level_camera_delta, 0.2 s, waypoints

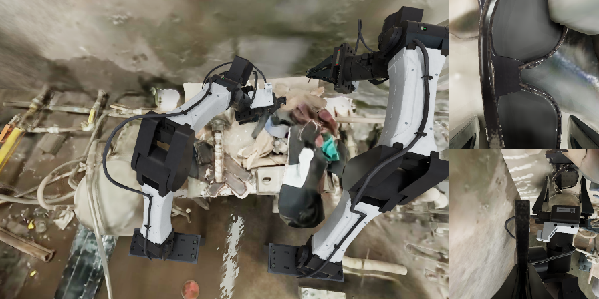R 209 483 399, -70 60 38, -15 39 -91, 6. L 72 675 409, 47 86 23, 13 19 -97, 69. Camera 745, -4 93 37, 100 4 0

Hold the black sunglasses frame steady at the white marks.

R500500500500500500494 L501500500500500500442
